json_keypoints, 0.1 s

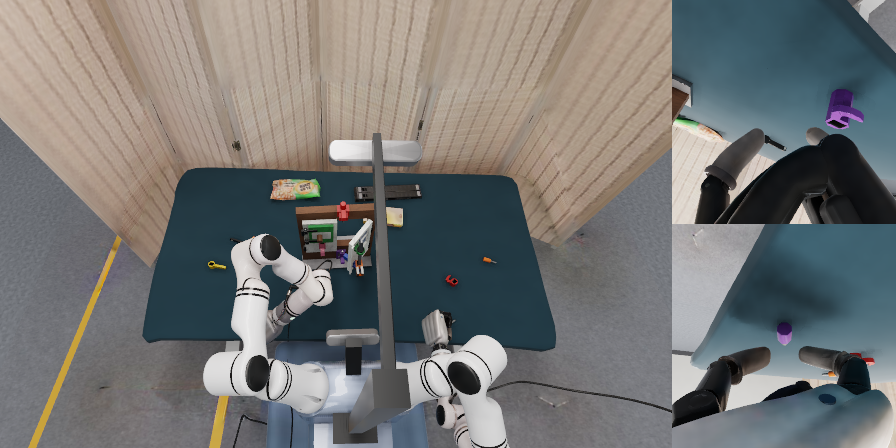R 208 -322 34, 34 -68 -64, 89 46 -1, 25, tips 14 95 118, 4 121 150, -8 78 94, -25 82 77, -43 76 77. L 231 251 78, 70 17 -69, -49 82 -30, 33, tips 20 94 119, 44 122 143, 34 75 79, 51 74 70, 61 80 51. Camera -129 49 1255, 51 -2 -86, -2 -100 0
{"right": {"points": [166.6, -239.5, 110.9, 187.9, -331.8, 33.9, 228.0, -311.3, 33.6], "thumb": [14.0, 95.1, 118.0], "index": [4.5, 120.7, 150.2], "middle": [-8.0, 77.6, 94.0], "ring": [-24.7, 81.6, 77.4], "little": [-43.2, 75.6, 77.3]}, "left": {"points": [146.4, 230.8, 160.7, 217.6, 272.4, 69.6, 243.6, 229.2, 85.6], "thumb": [19.8, 93.8, 119.1], "index": [44.5, 122.0, 142.5], "middle": [34.2, 75.4, 78.6], "ring": [50.9, 74.3, 69.8], "little": [60.9, 80.4, 51.1]}}

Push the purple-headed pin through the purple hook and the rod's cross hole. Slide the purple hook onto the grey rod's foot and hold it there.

{"right": {"points": [166.4, -239.5, 110.7, 184.6, -333.7, 34.0, 231.2, -309.7, 33.5], "thumb": [14.0, 95.3, 117.4], "index": [4.5, 119.8, 149.9], "little": [-43.2, 75.6, 77.1]}, "left": {"points": [144.1, 251.6, 156.2, 216.4, 297.0, 67.1, 239.3, 244.9, 77.9], "thumb": [19.8, 93.8, 119.0], "index": [44.4, 121.4, 142.4]}}
